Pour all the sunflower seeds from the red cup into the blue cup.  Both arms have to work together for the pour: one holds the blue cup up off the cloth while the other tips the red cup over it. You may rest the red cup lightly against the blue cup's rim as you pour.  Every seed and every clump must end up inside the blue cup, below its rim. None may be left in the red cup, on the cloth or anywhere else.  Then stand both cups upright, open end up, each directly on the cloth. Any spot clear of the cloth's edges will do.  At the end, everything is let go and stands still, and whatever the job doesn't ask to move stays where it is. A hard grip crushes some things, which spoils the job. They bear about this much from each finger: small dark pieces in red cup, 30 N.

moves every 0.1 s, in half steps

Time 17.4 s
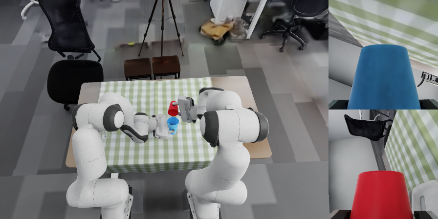C561 R515759397408527530517593468058e560647314 L516787376599515499495535594064e435671337

R499494494443512498500
R499496494453512497500
R499498494461510495500
R499498492473506494500
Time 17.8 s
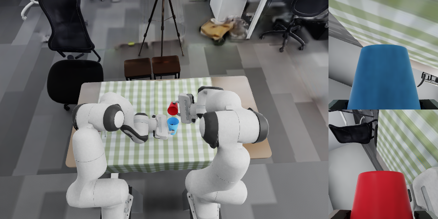C561 R515759397409530528512585448058e559647313 L516788376599515499495535593064e435671337

R499498492483504492500
R499500492491502491500
R499500492493500491500
R499500492495500491500
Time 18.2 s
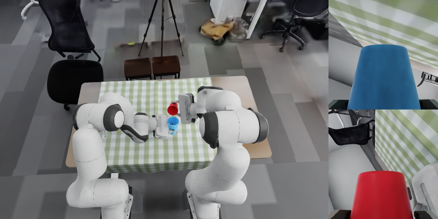C561 R515759397409530528511583445058e559647313 L516787376599515499495535594064e435672337

R499500492495500491500
R499498492497500492500
R499496492497500494500
R501498492
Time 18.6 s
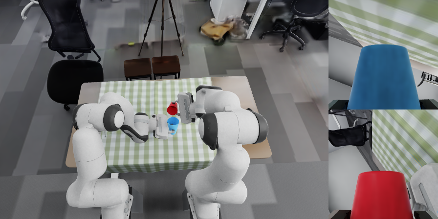C561 R514759397410534527514581443058e558646312 L516788376599515499495535594064e435672337

R503500492
R503502492
R503502493
R502502498
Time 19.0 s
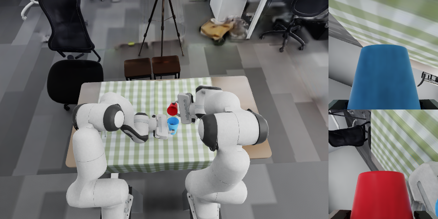C561 R514759396410535527515581443058e558645311 L516788376599515499495535594064e435672337

hold
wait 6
R505506509492500503500 L495500497504500499500
R508512517484500504500 L493502493506500499500
R512534525471502508500 L486506488510500499500
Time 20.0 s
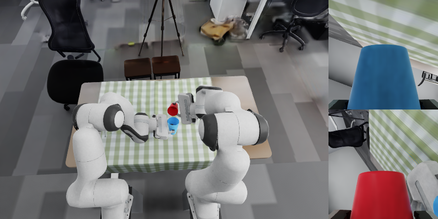C561 R515759396410536526514578440058e558646312 L517788376599515499496533594064e435672337

R511558533459502512500 L481512482512500498500
R509582533451502513500 L477518479514500498500
R504600532448500516500 L475524479516500498500
R502606528448500517500 L477526483516498498500
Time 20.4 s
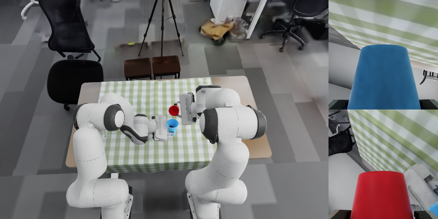C561 R517768398410538520510563423058e560650319 L515791374599516499496526597064e434673338

R500606526448500519500 L480528487518498495500
R499606524446502520500 L484528488518498495500
R499604522446502520500 L485528492518498495500
R497602521446502520500 L487528496517496494500
